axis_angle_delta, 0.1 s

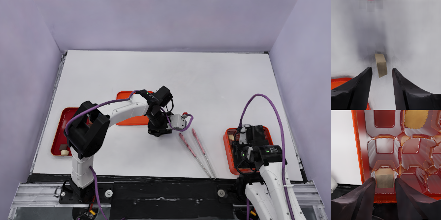R 108 -297 53, 37 2 -93, 5 -100 -1, 28. L 256 25 35, -7 -34 -94, -99 15 2, 30. Camera -186 -1 951, 52 0 -86, -1 -100 0

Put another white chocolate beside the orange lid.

right position: -0.1 0.3 3.2; rotation: -0.10 0.37 0.92 0.4; gripper: 4.3
left position: 0.3 3.0 5.6; rotation: -0.08 -0.05 1.00 10.9; gripper: 3.0
